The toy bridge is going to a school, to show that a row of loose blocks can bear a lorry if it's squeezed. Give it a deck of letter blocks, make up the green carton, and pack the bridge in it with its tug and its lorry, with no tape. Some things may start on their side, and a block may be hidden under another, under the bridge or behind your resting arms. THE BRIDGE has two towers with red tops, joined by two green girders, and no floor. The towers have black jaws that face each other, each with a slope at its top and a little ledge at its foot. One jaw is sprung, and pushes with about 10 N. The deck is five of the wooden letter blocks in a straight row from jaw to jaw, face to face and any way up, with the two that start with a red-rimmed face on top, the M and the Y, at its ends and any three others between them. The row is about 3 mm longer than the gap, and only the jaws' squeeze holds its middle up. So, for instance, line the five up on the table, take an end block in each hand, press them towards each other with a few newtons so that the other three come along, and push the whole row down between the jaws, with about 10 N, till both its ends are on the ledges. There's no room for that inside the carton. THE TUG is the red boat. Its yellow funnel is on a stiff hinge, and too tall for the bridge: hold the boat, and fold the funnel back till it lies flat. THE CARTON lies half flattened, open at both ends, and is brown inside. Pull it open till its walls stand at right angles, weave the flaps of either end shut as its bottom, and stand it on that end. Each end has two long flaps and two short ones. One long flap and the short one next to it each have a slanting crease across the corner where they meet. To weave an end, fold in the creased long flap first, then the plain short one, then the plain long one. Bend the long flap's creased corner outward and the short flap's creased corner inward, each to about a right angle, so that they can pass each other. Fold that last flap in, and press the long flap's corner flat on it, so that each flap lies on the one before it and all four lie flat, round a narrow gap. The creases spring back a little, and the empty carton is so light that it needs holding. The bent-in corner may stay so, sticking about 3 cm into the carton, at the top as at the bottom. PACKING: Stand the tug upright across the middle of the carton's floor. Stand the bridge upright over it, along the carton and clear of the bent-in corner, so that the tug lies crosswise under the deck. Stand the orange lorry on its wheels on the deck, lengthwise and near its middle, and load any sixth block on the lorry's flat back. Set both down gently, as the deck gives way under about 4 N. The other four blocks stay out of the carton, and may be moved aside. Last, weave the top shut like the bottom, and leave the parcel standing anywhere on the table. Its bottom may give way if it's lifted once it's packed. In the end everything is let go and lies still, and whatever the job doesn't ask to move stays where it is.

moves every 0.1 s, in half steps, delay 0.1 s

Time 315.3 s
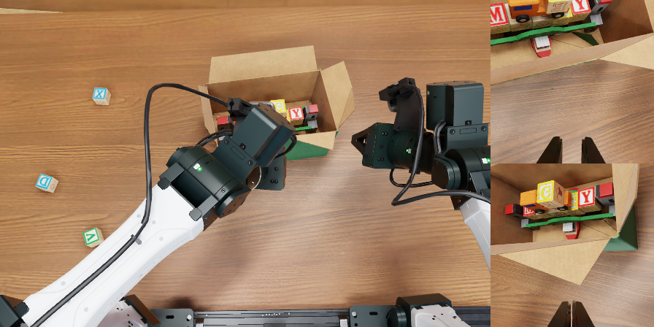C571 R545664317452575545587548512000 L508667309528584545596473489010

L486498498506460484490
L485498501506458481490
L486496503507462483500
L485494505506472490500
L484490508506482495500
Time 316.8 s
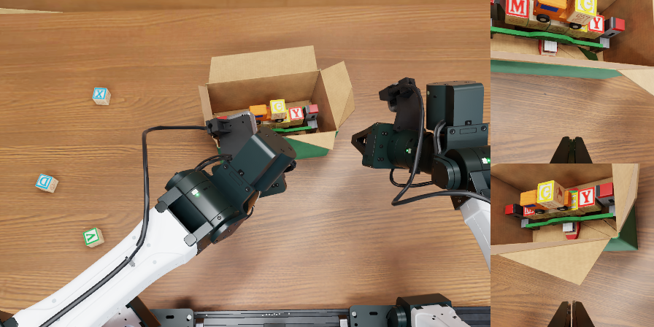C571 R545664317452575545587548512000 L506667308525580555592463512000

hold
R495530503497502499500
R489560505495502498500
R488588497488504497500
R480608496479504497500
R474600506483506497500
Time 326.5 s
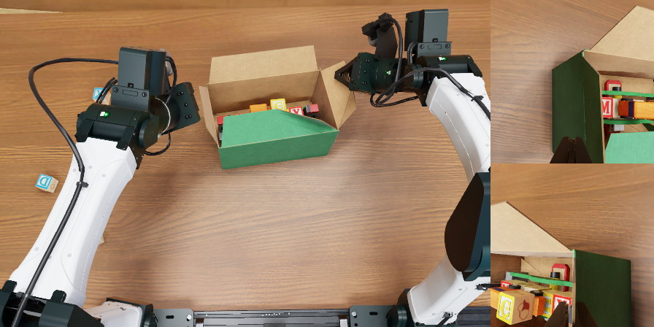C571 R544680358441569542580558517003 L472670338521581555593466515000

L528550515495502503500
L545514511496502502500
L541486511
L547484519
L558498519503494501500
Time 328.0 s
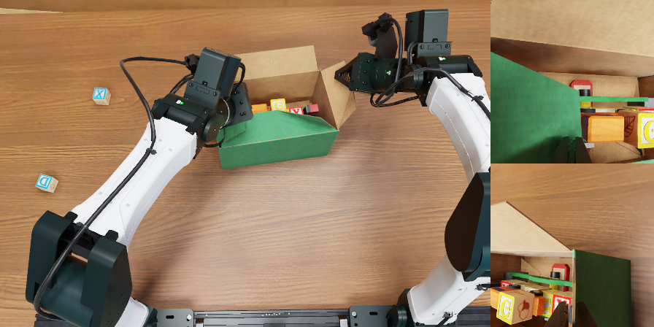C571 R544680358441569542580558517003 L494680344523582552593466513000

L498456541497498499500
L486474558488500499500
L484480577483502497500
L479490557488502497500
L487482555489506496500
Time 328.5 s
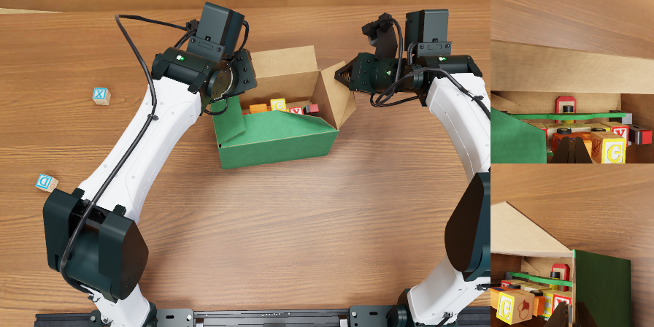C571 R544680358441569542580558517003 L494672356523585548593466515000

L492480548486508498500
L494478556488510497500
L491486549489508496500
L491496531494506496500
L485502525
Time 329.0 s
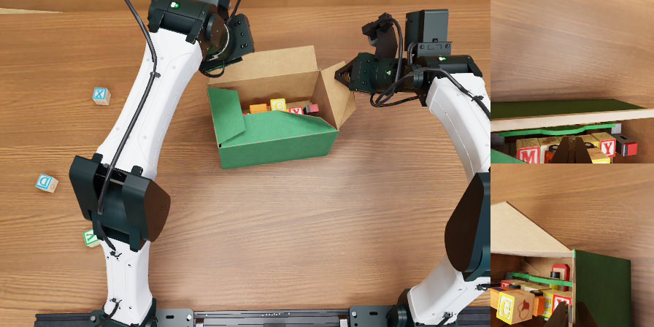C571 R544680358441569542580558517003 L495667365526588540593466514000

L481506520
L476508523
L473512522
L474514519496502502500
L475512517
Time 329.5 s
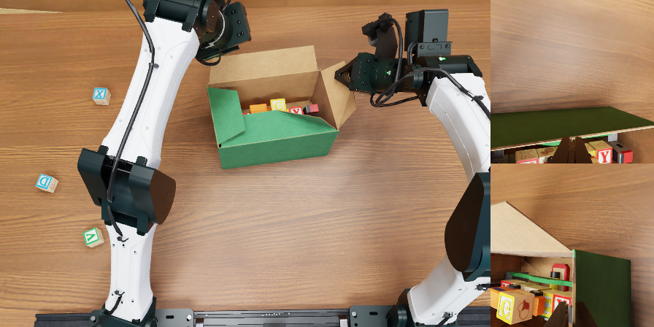C571 R544680358441569542580558517003 L493666369527587540593465513000

L477512516
L478512515
L481514511
L483514506
L483514502
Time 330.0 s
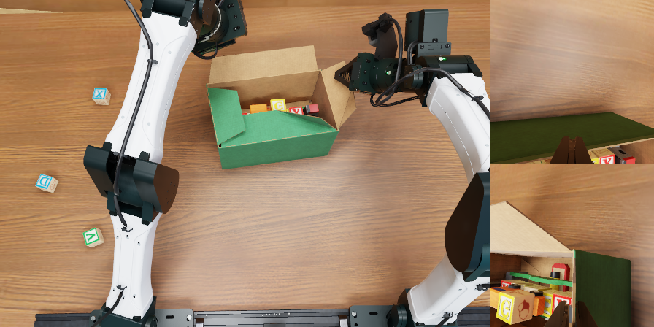C571 R544680358441569542580558516003 L492666371527587540593465512000

L483512502
L483514502
L483514502
L486512503
L491512500
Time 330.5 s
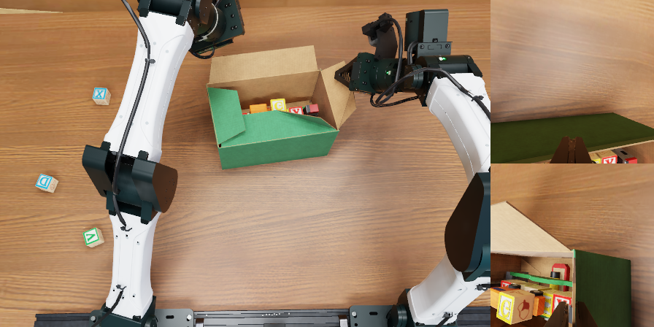C571 R544680358441569542580558516003 L490666372527588540593465513000

L499510498
hold
hold
hold
L498492492504502498500
L497484484505504497500
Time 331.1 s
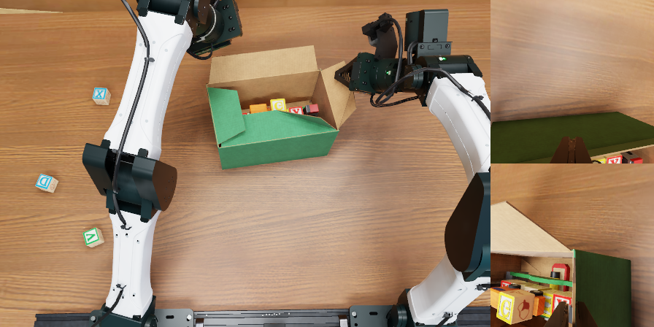C571 R544680358441569542580558516003 L490668372527588538593466513000

L504502485502506499500
L514506497504506498500
L520514504
L522532509500502500500
L520544515
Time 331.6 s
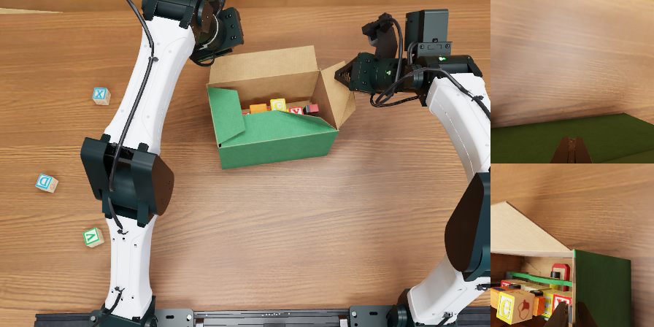C571 R544680358441569542580558516003 L491675372528589537593466511000

L521512497504500500500
L520486472504500500500
L520468437
L522456409
L520462426
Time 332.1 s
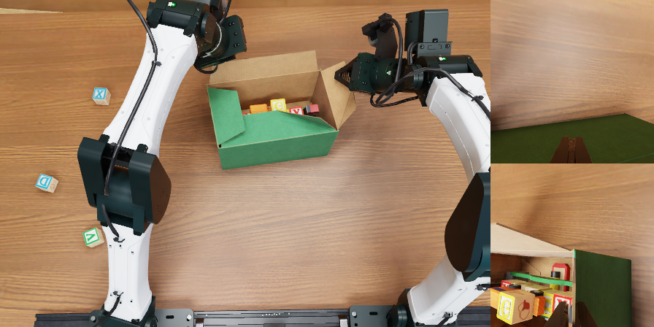C571 R544680358441569542580558516003 L493677367530588538593465509000

L518470427
L515482421
L512488428
L511498435
L510512442
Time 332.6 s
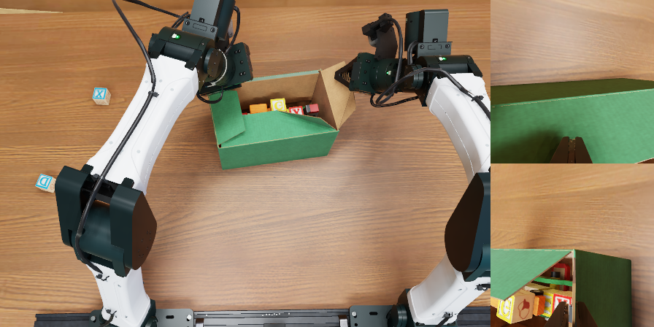C571 R544680358441569542580558516003 L496676354530587539593464508000

L508532443
L507540450
L525522488
L545502518
L559492544
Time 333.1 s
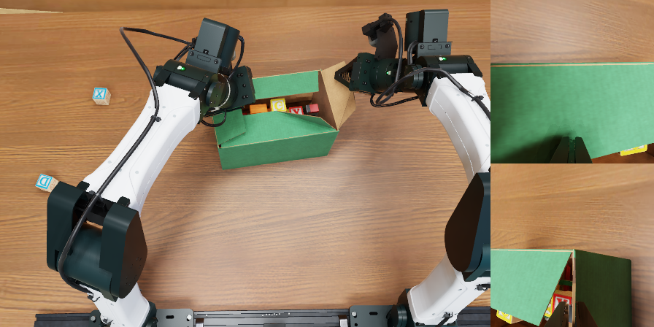C571 R544680358441569542580558516003 L498682349530587539593464509000

L549492545
L548484548
L554476552
L560474555504496500500
R500500500500500500533 L541484534
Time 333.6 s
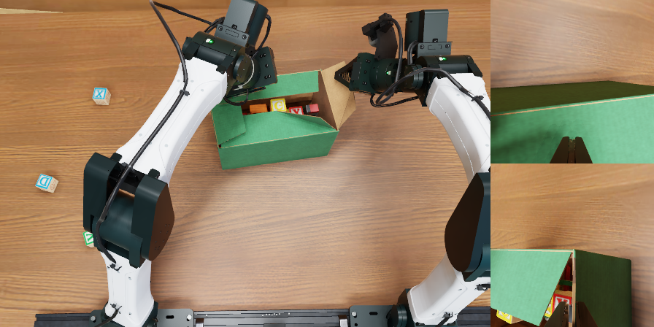C571 R544680358441569542580558516003 L509681359530587538593464508000

R500500500500500500533 L521490516504496500500
R497496504503498501520 L510488506504496503500
R496490506505498502500 L507488505504496503500
R496490506505496502500 L507488505504496503500
R496492506505498502500 L508494503
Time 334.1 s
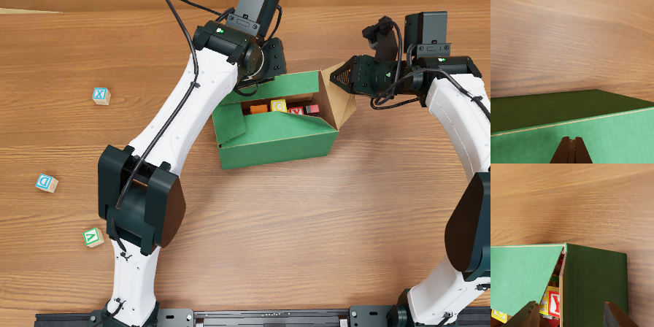C571 R544681357442571541580558513035 L510680361530587538593464509000

R496490506505498502500 L505508496
R495492504 L499524489499498503500
R496494502 L494528487
R496494502 L493520486
R505472502507500501500 L494504492502500499500
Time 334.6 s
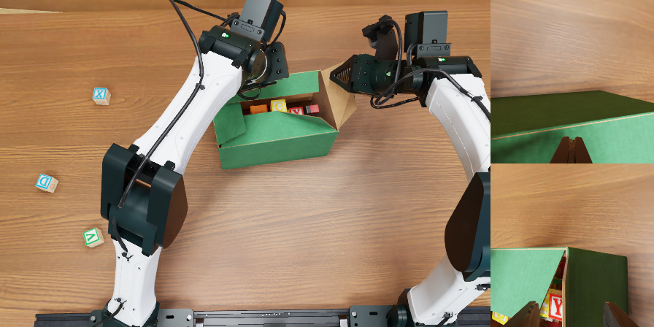C571 R544681357442570542580558515035 L511684361528588538593465510000

R515450499512500501500 L494500492
R529428490513500500500 L492504488
R542406482515500499500 L490500489
R549386481520498499500 L489506486502498499500
R536394491522498500500 L489508486
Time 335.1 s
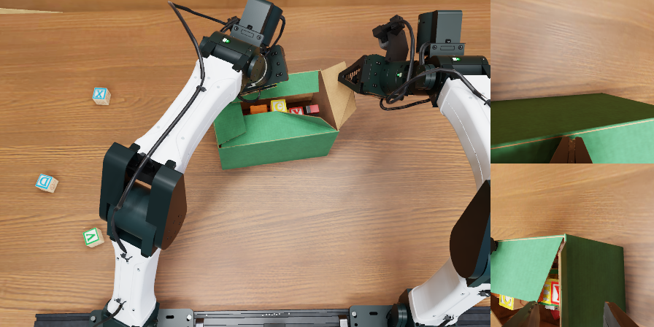C571 R549675354442570542580559512035 L511685361530587540593464509000

R532404489521496498485 L485518487
R532418478514496497485 L484526490
R516450465505510496490 L485520496
R497476457499526494500 L486514498492498502500
R490492447493540495495 L486514498492498502500
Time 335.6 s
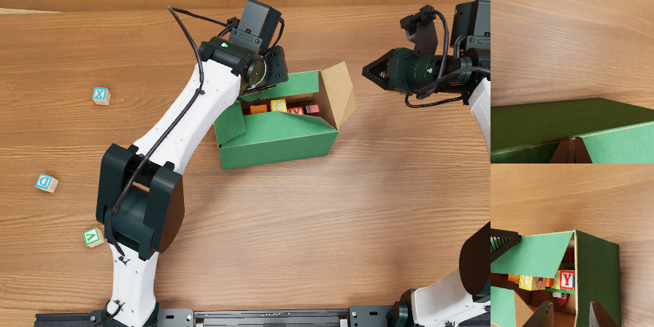C571 R554664349444568548581558513018 L511685362530585542592463509000

R491506444483552497500 L490512498
R499506452480558496495 L490514498
R504504454480562496500 L492514497
R507506454480564496500 L492514497
R509506454480566496500 L492514497
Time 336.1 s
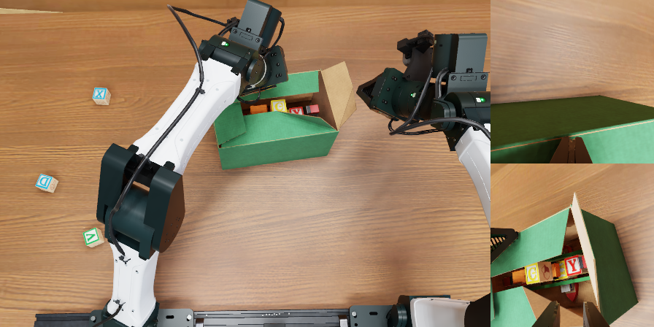C571 R550665340457573553581557487012 L511685361530586541593463509000

R512506456482566495500 L491514500
R516508455481566494500 L491512500
R520508468488552493500 L491512500
R520508472489552492495 L493512499
R517508472488552493495 L495510498
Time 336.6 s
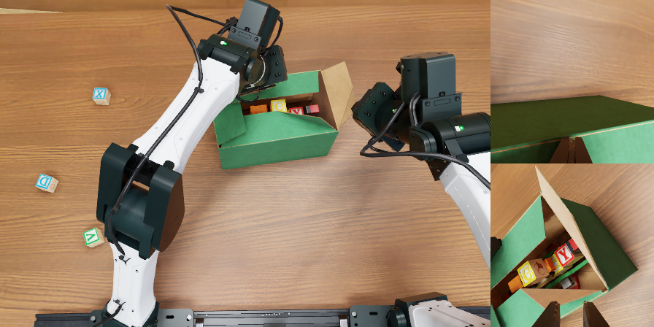C571 R548666332477580555572552455008 L511685362531586541592463509000

R514506473490544494500 L495510498
R517502481495540494496 L496510500
R519500484496534493500 L496510500
R516500483496530493500 L496510500
R514500484498528492500 L497510499
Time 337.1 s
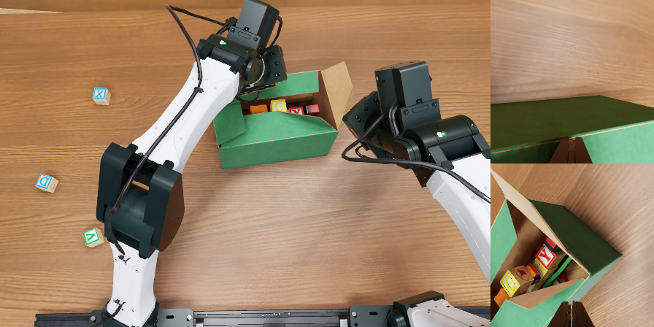C571 R548669327488585551563546437000 L511685362531586541592462509000

R512500483498526492500 L497510499
R512500483498524492500 L497508499
R514498489498520492500 L497508499
R515494495501516493500 L496508497
R515492499503512492500 L496508497
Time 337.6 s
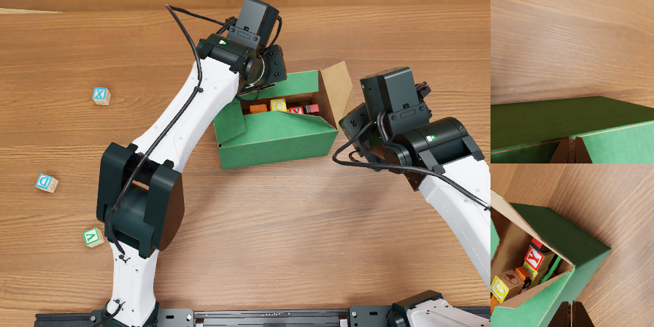C571 R548671325494587549556543430000 L511685362531586541592462509000

R512492501504508494500 L496508497
R511492499504506494500 L496508497
R509492500503506492500 L496508497
R509492500504504494500 L496508497
R505492502 L498508496
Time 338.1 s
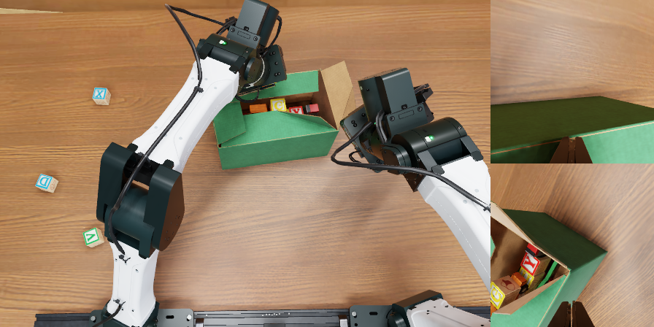C571 R549671324498587549556542428000 L511685362531586541592462509000

R504492503 L496508497
R501492502 L496508497
R498492501 L498508496
R498492501 L498508496
R498494501 L498508496
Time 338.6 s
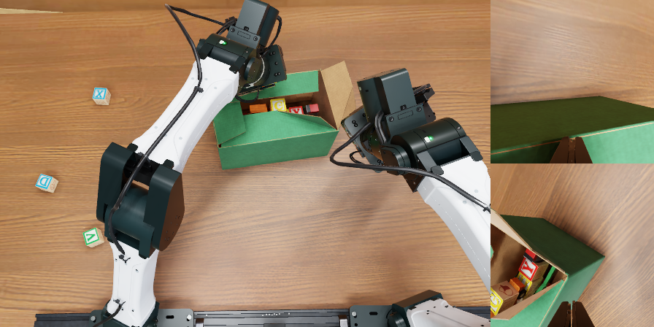C571 R550670324499587550555542428000 L511685362531586541592462509000

R498494501 L496508497
L496508497
L498508496
L498508496
R499514516496500500500 L498512496
R499528525494500501500 L498514496
R502540532491500500500 L500516496
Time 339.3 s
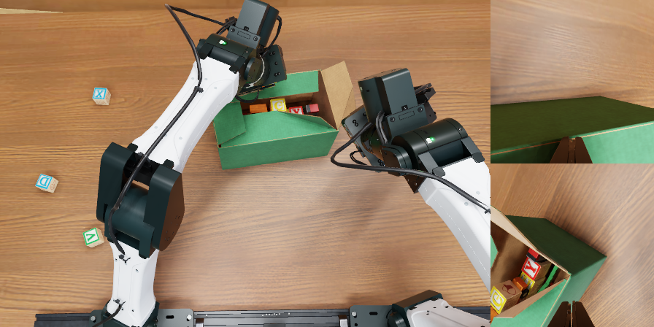C571 R549670326499586551555543429000 L511686362531586541592462509000

R502548528488498499500 L500518496
R505542524488498499500 L499520494
R505536520490498498500 L500520491
R504530518493498499500 L501520488
R502524519494498501500 L500526487
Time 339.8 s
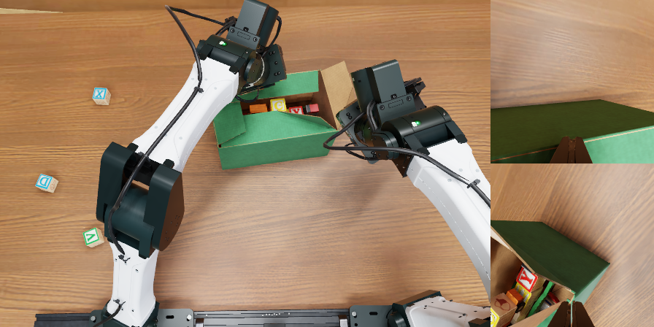C571 R549676330500588547555540427000 L511686363531585542592462509000

R501520520 L500532487
R501518515 L500526487
R501516511 L500520487493502504500
R502514508 L500520487493502504500
R502514508 L501520488493502504500
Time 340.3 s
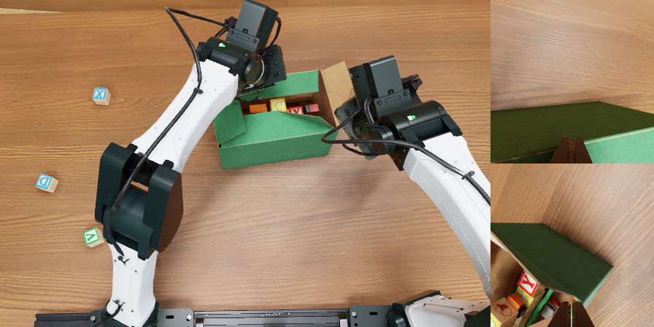C571 R549676331500588547555539426000 L511686363531585543592462509000

R504516507 L501520488493502504500
R504514505 L501518488495502503500
R501508502 L501518488495502503500
L501520488495502503500
L501520488495502503500
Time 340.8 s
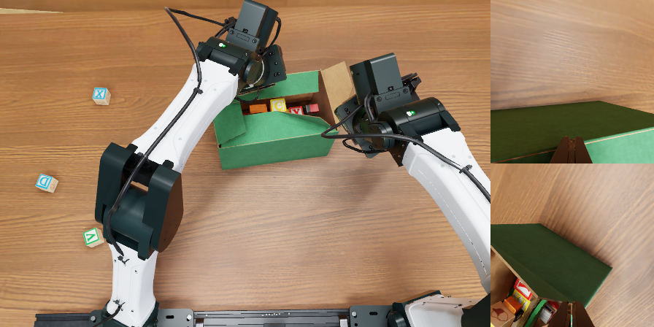C571 R549678332499589545556538426000 L511686363531585543592462509000

L501520488493502504500
L501520488493502504500
L501520488495502503500
L501518488495502503500
L501520488495502503500
L501520488495502503500
R494502510502500495500 L501520488495500503500
R486502518505498491500 L501520488495502503500
R483502519503500492500 L501520488495502503500
R479498517501500493500 L501520488495502503500
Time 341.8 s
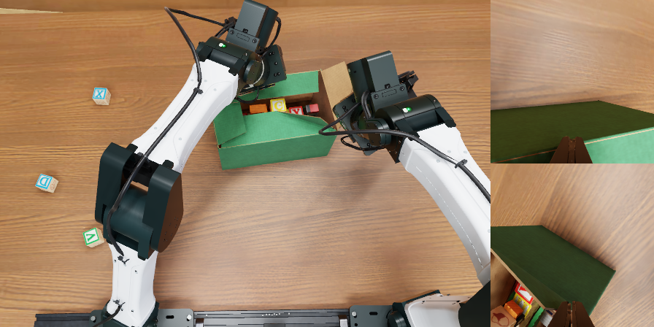C571 R548680334500589545557537426000 L511686363531585543592462509000

R477494513 L501520488495502503500
R476492510 L501520488493502504500
R479494503 L503520488492502502500
R480494501 L503520488494502501500
R481496498 L503518488495502503500
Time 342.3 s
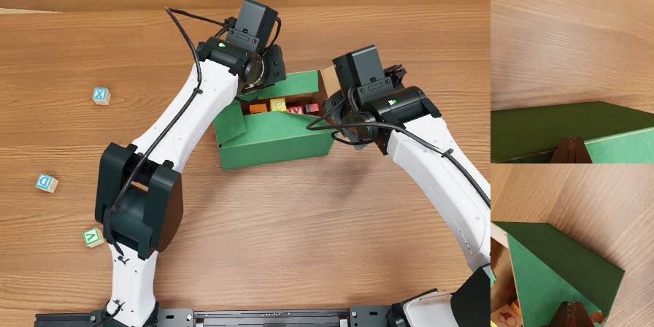C571 R545679336501589545558536427000 L511686363531585543592462509000

R482498500 L503520488493502504500
R483500502 L501520488493502504500
R484502503502504499500 L501520488495502503500
R487502502 L503520488495502503500
R488502503 L503520488492502502500
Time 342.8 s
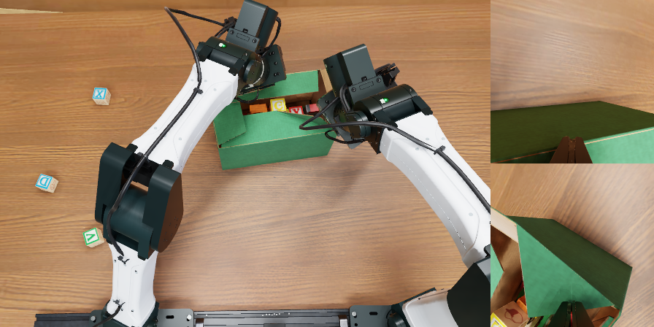C571 R542680337501589546558537427000 L511686363531585543592462509000

R490500503 L503520488493502504500
R492500502 L503518488495502503500
R496480495 L501520488495502503500
R498464487504504500500 L501520488495502503500
R500448478 L503520488495502503500
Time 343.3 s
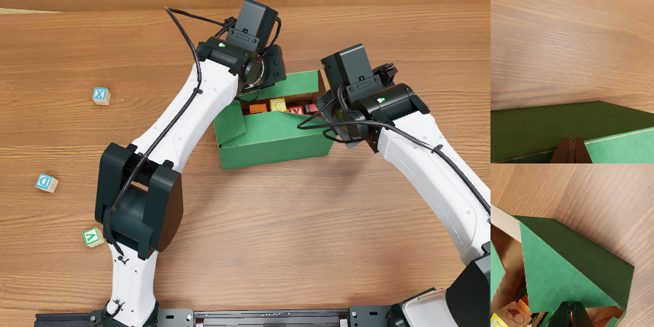C571 R542679337501589545558536427000 L511686363531585543592462509000

R499436467503504501500 L503520488495502503500
R498440477505504502500 L501520488493502504500
R497452488510504502500 L501520488495502503500
R498472492507504501500 L503520488495502503500
R499480489 L501520488495502503500
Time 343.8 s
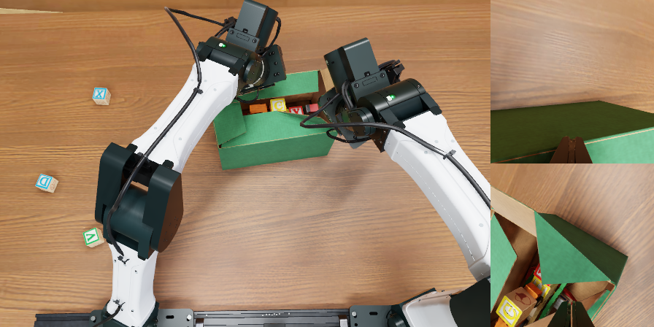C571 R542673334501590545557536426000 L511686363531585543592462509000

R499480489 L501520488495502503500
R499480489 L503520488495502503500
R499482494504502500500 L503520488495502503500
R501488497 L501520488495502503500
R502494499 L503520488495502503500
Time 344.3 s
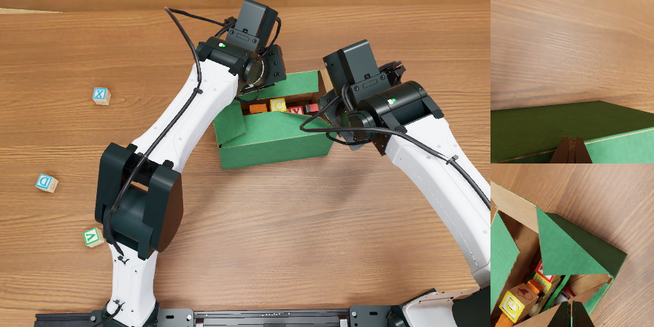C571 R542671333502589546557537426000 L511686363531585543592462509000

L503520488495502503500
L501520488495502503500
L503520488495502503500
L503520488495502503500
R520510508499486503500 L501520488495502503500
R538524515497470504500 L501520488495502503500
R543520534498456505500 L501520488495502503500
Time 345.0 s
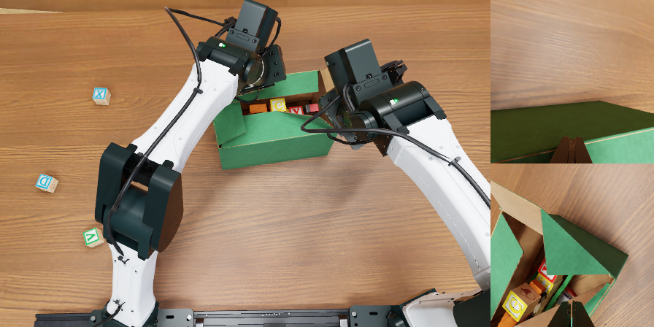C571 R543669336499587549558540429000 L511686363531585543592462509000

R540526541495444504500 L503520488495502503500
R526526539496436506500 L503520488495502503500
R522524540497432508500 L501520488495502503500
R519518540500430509500 L503520488495502503500
R521512539503430510500 L503520488495502503500
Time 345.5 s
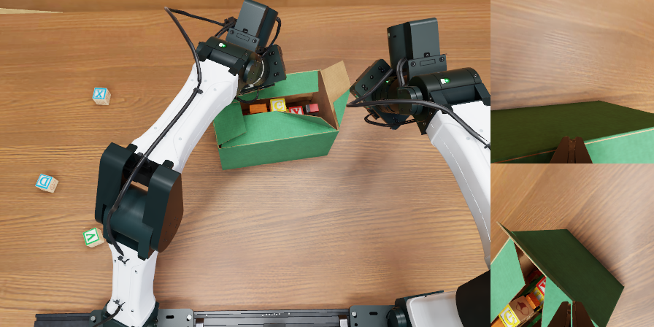C571 R554670344484587547574542448000 L511686363531585543592462509000

R519512535503428512500 L501520488495502503500
R520512537504428513500 L501520488495502503500
R501532520502444513500 L503520488493502504500
R479552503496460511500 L503520488495502503500
R468564502495474507500 L503520488495502503500
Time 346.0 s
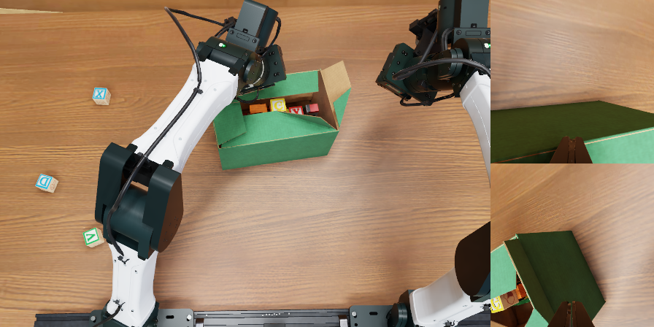C571 R560670349467585541585546474000 L511686363531585543592462509000

R469578509492484506500 L503520488495502503500
R461604512489488505500 L501520488495502503500
R457620512486492507500 L503520488495502503500
R464608504483494506500 L501520488495502503500
R461544497489496505500 L501520488495502503500
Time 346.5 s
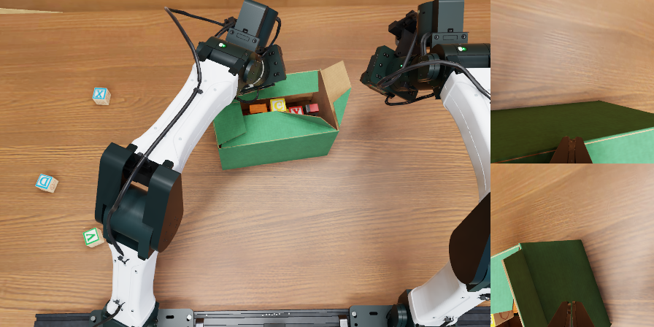C571 R554680354464584541587547481000 L511686363531585543592462509000

R455482495501498506500 L503520488495502503500
R437466493504500505500 L501520488495502503500
R425460492504500505500 L503520488495502503500
R428490484500502504500 L503520488495502503500
R436528478491502504500 L503520488495502503500
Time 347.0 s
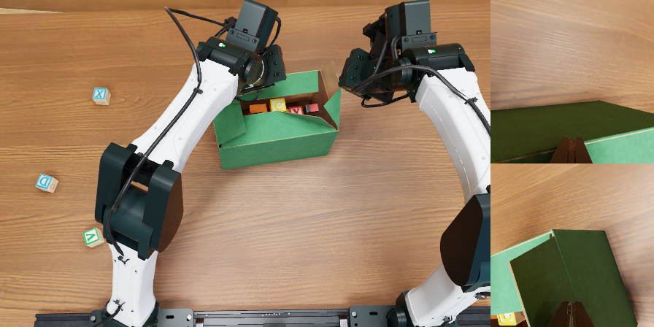C571 R543677353463584540587547483000 L511686363531585543592462509000

R464540480490504503500 L501520488495502503500
R466566476485504501500 L503520488495502503500
R463586478482502500500 L503520488495502503500
R468578480483500502500 L501520488495502503500
R472588480483500502500 L501520488495502503500
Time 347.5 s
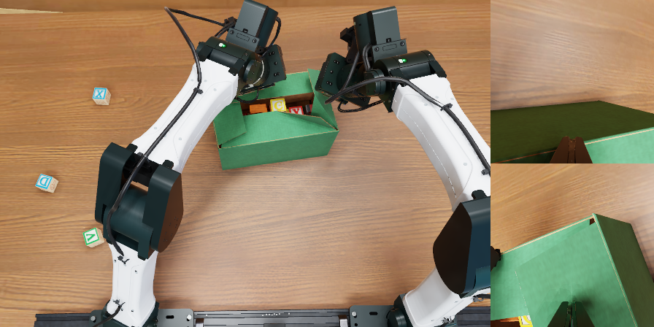C571 R533680352463583541587547483000 L511686363531585543592462509000

R478600482485500501500 L501520488495502503500
R482598477482500500500 L503520488495502503500
R490590474479500499500 L503518488495502503500
R494578474479498499500 L503518488495502503500
R497574475479498499500 L503518488495502503500
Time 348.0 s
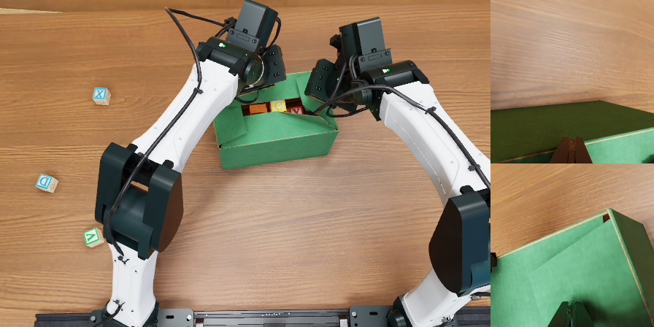C571 R530683353463582543586548482000 L511686363531585543592462509000

R490524471487496502500 L503518488495502503500
R487474469495496503500 L503518488495502503500
R489464441492496502500 L501518488495502503500
R493454430495498503500 L503518488495502503500
R498464445 L503518488495502503500
